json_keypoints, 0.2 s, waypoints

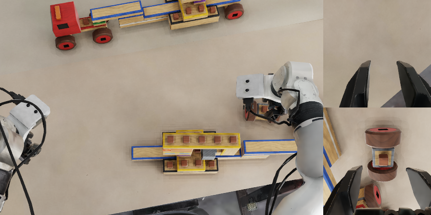R 333 -257 76, -1 0 -100, 98 -19 -1, 55. L 277 268 132, 9 -11 -99, -72 -69 1, 30. Camera 70 17 929, 31 -3 -95, -10 -100 0
{"right": {"points": [334.9, -257.0, 196.3, 296.4, -250.4, 76.8, 369.8, -264.4, 75.8]}, "left": {"points": [266.2, 281.2, 251.2, 259.2, 250.2, 132.7, 295.5, 285.3, 132.2]}}

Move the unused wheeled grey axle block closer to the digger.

{"right": {"points": [334.8, -256.9, 196.3, 296.0, -250.1, 76.8, 370.1, -264.3, 75.7]}, "left": {"points": [271.4, 287.8, 248.5, 269.3, 257.0, 130.0, 303.2, 292.7, 130.3]}}
